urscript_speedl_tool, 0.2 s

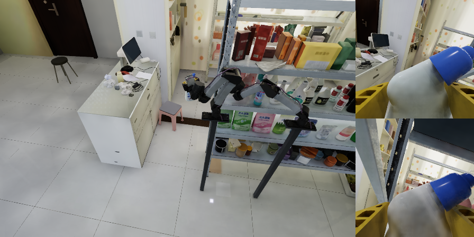R 451 850 1445, 6 -29 95, 93 -32 -16, 69. L 95 803 1256, -12 -4 99, 95 -30 10, 71. Camera 1031, 0 69 72, 100 0 0

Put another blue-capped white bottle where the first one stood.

speedl(in_tool([0.000, 0.000, 0.000, 0.02, 0.02, 0.01]), a=5) # right
rq_move(126) # right
speedl(in_tool([0.000, 0.000, 0.000, 0.00, 0.00, 0.00]), a=5) # left
rq_move(132) # left
